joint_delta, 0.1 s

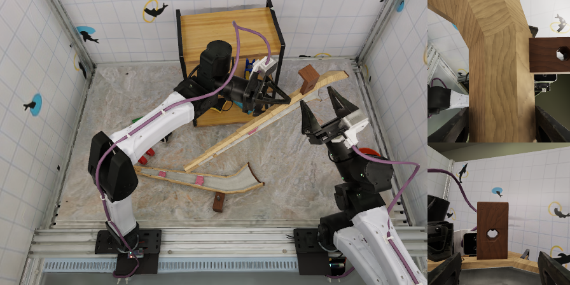R joints 16 30 27 34 -13 -1, 224 -203 425, 75 44 49, 43 -89 14, 66. L joints -44 106 99 -1 71 -70, 232 -135 391, -40 -91 -5, -22 4 98, 54. Camera -179 5 951, 49 3 -87, 0 -100 -4

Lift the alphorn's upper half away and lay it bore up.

R518538542511497503501 L500500500499500500487
